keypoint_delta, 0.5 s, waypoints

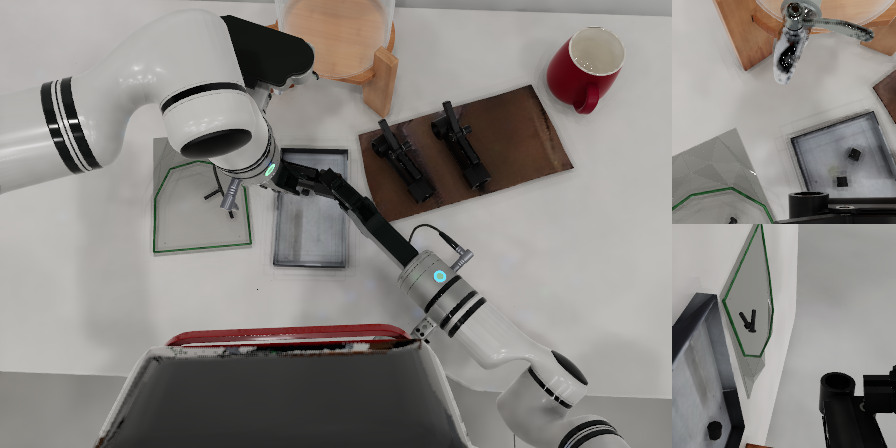R -2 677 255, -66 11 74, -16 -99 0, 30. L -77 663 256, 3 98 19, 94 3 -33, 9. Camera 796, 0 96 29, 100 0 0

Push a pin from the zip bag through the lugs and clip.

R499500501496470499505529499 L500500501504500498496500501
